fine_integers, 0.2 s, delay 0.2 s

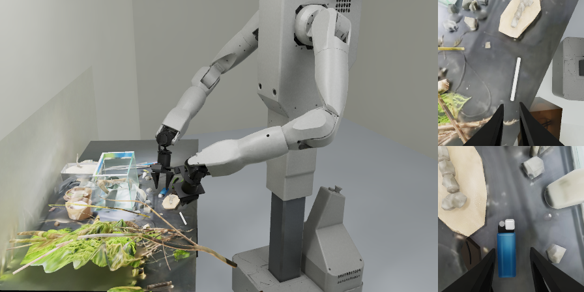R 577 -117 32, 21 26 -94, 81 -59 2, 42. L 580 179 95, 2 -50 -86, -100 -6 0, 19. Base. Camera 1102 1647 887, -39 -86 -34, -91 41 0
57691,-11745,3222,-26379,-13496,-4688,4211,57954,17874,9549,19809,-18717,5338,1880,0,0,0

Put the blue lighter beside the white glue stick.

57402,-11791,2057,-26368,-13499,-4536,4362,57956,17889,9555,19842,-18701,5333,2014,-5,1,-3
